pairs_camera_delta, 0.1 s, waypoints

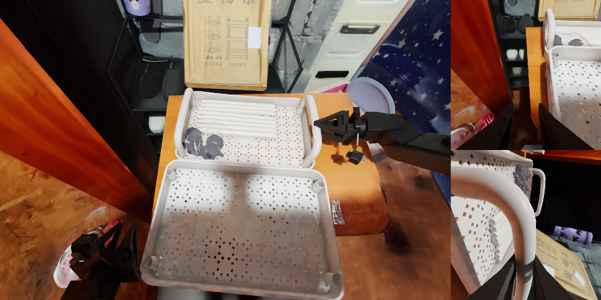R 262 -69 569, -96 -8 25, -19 -44 -88, 18. L -208 164 420, -1 -58 81, 100 1 2, 29. Base. Camera 558, 1 -50 -86

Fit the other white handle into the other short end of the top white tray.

R: position x=+1 y=+5 z=+8 rotation rx=-1.2 ry=+0.6 rz=-0.1 grip=-18 | L: position x=+0 y=-1 z=+0 rotation rx=+0.3 ry=+0.1 rz=+0.3 grip=+1 | base forward=+0 left=+0 turn_left=+0.0
